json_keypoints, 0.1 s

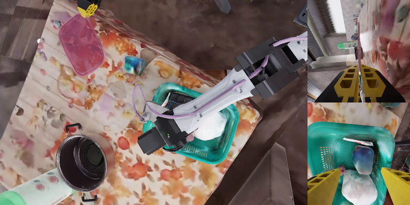R -451 17 -108, -11 27 -96, 96 28 -4, 88. L -332 494 -127, -100 -7 -7, 7 -1 -100, 2. Camera -211 -134 696, -28 27 -92, 47 -80 -38
{"right": {"points": [-437.0, -15.8, 6.2, -502.7, 2.0, -106.5, -398.7, 32.0, -110.3]}, "left": {"points": [-212.7, 502.3, -119.4, -331.4, 493.4, -138.6, -332.9, 493.6, -116.3]}}

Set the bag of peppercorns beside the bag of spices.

{"right": {"points": [-442.7, -13.1, -27.3, -505.0, 7.7, -142.6, -395.6, 37.2, -140.7]}, "left": {"points": [-212.7, 502.3, -119.4, -331.5, 493.4, -137.3, -332.8, 493.6, -117.4]}}
